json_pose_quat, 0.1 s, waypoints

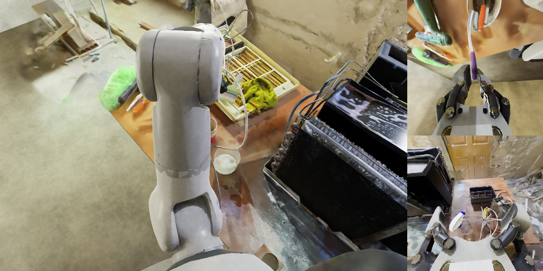R 457 -349 401, 93 26 -27, 26 -96 -1, 126. L 124 632 211, -21 14 -97, -11 -99 -12, 12. Camera -22 79 865, 20 52 -83, 93 -36 0
{"right": {"position": [0.457, -0.349, 0.401], "rotation": [0.083, -0.789, -0.104, -0.600], "gripper": 0.126}, "left": {"position": [0.124, 0.632, 0.211], "rotation": [0.064, -0.991, 0.049, 0.107], "gripper": 0.012}}

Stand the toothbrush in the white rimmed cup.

{"left": {"position": [0.143, 0.630, 0.219], "rotation": [0.087, -0.971, 0.113, 0.194], "gripper": 0.000}}
